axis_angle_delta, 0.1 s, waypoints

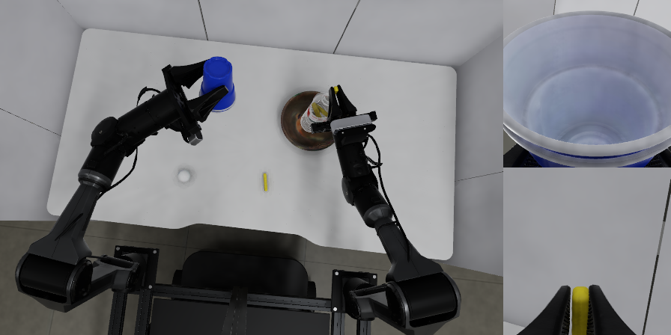R 461 -159 283, 95 31 0, 31 -95 1, 8. L 400 93 433, 55 -81 23, 84 51 -21, 55. Camera 155 -1 1017, 16 2 -99, 11 -99 0

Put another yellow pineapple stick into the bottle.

right position: -0.1 -0.1 -2.6; rotation: -0.18 0.97 -0.15 1.2; gripper: 0.3
left position: 0.0 0.0 0.0; rotation: -0.54 -0.82 0.20 0.3; gripper: 5.4
